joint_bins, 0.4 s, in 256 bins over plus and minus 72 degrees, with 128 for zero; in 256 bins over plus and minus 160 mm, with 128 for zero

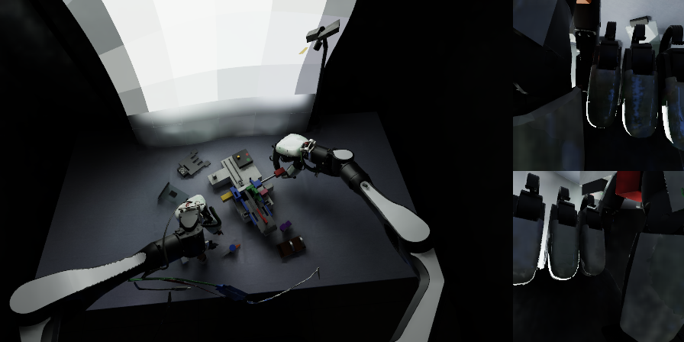R joints -28 -85 114 -72 32 25, 559 -121 79, -41 76 -50, -88 -47 1, 18, tips 51 95 64, 57 54 70, 21 75 0, 32 74 -16, 44 72 -32. L joints 25 -66 51 -120 -64 126, 399 113 76, 10 -69 -72, 78 50 -37, 18, tips 37 -94 66, 39 -54 73, 15 -76 5, 30 -74 -7, 46 -73 -20. Camera 135 9 953, 45 -5 -89, -11 -99 0

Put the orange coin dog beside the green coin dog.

128 128 128 128 128 128 30 128 128 128 128 128 128 128 128 128 128 128 128 128 128 128 128 128 128 128 128 128 0 128 128 128 128 128 128 128 128 128 128 128 128 128 128 128
